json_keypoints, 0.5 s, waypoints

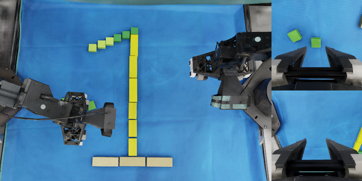R 41 -220 164, 0 -1 -100, 0 100 -1, 47. L -81 167 51, 0 -1 -100, -100 5 0, 47. Camera -158 8 801, 23 -2 -97, 0 -100 2
{"right": {"points": [40.7, -218.7, 284.4, 41.0, -253.7, 164.8, 41.3, -186.4, 164.0]}, "left": {"points": [-81.2, 168.5, 170.7, -114.7, 169.1, 50.7, -48.1, 165.8, 50.6]}}

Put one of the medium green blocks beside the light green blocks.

{"right": {"points": [40.6, -218.5, 284.6, 41.0, -253.8, 165.0, 41.2, -185.9, 164.2]}, "left": {"points": [-79.8, 171.0, 133.8, -113.1, 173.7, 13.7, -45.7, 169.9, 13.9]}}
